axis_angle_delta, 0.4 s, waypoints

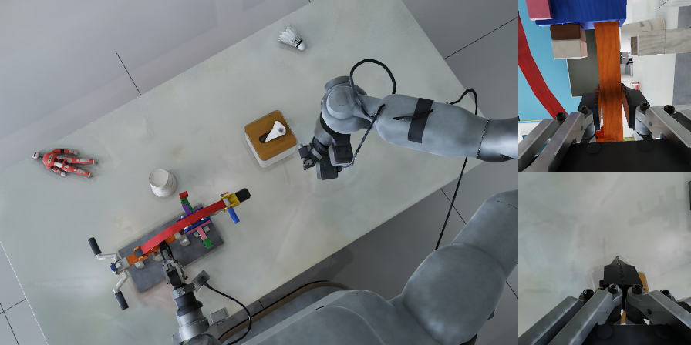R 361 -247 191, 0 24 -97, 28 93 23, 0. L 377 154 111, 100 -7 1, 1 0 -100, 20. Camera 143 0 1365, 21 -12 -97, -48 -88 0

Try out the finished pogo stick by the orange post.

right position: 0.0 0.0 0.0
left position: -0.3 0.1 -1.2; rotation: 0.03 1.00 0.03 0.5; gripper: 0.0
